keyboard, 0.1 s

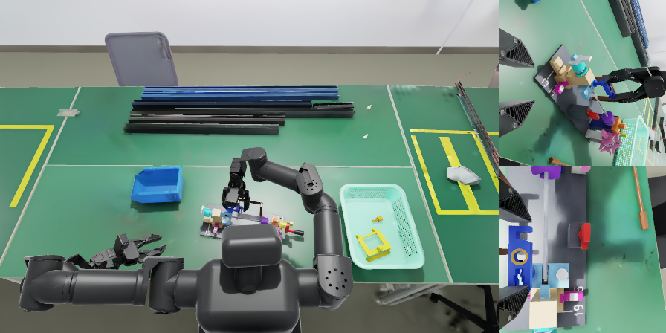R -77 1241 569, -5 97 -25, -99 -1 17, 76. L -365 1191 395, 73 49 48, 55 -1 -83, 42. Camera 1384, 0 84 54, 100 1 0

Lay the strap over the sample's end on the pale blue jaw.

R> f2 x41
